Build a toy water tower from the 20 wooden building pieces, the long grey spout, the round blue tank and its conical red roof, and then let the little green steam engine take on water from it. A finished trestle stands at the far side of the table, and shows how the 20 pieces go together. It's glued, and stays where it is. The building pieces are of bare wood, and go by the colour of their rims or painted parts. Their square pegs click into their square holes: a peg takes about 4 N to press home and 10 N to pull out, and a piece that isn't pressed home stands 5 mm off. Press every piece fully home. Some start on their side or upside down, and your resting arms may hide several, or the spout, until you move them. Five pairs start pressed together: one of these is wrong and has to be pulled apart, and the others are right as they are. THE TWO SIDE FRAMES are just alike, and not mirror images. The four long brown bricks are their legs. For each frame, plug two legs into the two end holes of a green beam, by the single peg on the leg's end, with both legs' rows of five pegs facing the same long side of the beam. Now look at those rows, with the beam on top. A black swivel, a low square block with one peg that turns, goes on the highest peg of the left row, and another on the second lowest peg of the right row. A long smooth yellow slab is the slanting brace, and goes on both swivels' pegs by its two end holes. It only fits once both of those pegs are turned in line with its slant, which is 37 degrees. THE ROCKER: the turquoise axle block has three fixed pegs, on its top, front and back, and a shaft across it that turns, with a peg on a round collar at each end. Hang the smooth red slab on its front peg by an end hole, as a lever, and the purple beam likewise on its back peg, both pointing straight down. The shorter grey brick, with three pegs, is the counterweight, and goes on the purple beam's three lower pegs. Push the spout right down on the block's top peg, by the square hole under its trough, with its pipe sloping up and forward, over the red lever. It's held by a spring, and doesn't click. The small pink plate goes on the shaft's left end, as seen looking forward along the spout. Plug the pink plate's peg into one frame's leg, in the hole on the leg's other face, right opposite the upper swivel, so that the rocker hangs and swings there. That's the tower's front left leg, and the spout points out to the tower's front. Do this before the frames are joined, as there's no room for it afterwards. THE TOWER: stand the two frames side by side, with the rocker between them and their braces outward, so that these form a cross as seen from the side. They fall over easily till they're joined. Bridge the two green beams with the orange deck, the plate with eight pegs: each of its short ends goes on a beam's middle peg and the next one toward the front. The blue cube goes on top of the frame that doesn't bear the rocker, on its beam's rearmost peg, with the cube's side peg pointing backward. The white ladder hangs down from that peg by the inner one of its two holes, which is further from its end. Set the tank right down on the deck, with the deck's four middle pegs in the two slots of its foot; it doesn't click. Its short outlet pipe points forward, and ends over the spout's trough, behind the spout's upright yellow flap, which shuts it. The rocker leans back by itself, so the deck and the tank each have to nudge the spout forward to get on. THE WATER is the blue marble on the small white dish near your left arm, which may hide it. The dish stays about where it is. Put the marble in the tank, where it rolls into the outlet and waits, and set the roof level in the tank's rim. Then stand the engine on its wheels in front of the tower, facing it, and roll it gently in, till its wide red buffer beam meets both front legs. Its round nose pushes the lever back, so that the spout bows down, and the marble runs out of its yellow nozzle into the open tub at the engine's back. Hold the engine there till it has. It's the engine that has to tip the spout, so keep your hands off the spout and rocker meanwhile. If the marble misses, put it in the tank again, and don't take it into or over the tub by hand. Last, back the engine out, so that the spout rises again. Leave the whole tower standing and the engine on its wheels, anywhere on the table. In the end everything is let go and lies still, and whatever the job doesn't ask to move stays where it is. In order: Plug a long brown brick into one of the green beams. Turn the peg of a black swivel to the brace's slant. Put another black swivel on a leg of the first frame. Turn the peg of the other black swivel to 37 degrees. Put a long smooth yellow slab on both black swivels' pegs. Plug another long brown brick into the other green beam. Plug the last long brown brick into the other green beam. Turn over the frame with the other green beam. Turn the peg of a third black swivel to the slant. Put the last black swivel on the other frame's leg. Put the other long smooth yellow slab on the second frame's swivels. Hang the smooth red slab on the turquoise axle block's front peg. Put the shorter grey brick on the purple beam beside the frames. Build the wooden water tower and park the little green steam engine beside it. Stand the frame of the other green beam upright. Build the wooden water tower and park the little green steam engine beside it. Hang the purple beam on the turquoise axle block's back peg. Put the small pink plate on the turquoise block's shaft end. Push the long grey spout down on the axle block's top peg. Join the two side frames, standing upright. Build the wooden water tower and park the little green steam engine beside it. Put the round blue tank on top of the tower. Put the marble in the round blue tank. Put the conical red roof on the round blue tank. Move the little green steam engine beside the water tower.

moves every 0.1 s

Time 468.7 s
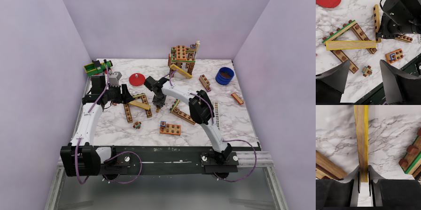C561 R509733378509597524595499470016 L465689368555558560584458464066

hold
hold
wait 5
R509488492496500496490
R519476483493500491490
R514454486494495494490
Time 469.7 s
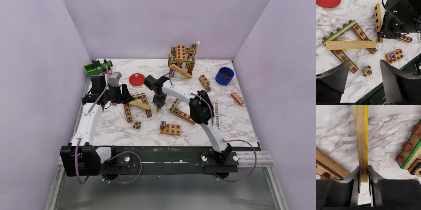C561 R510729377510597522595496470016 L465689368555558560584458464066

R508439490496490497490
R497439493500477502490
R491446491502465506490
R490471484503454505490
R485477481506446507490
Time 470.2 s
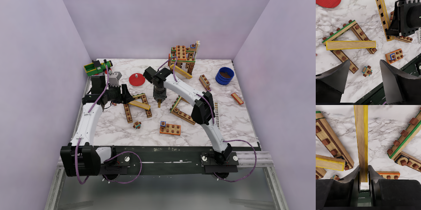C561 R510714376503597525600497500016 L465689368555558560584458464066

R479480484511441510490
R472480491515439513490
R470482496520439514490
R470485498522439514490
R471485497525440514490
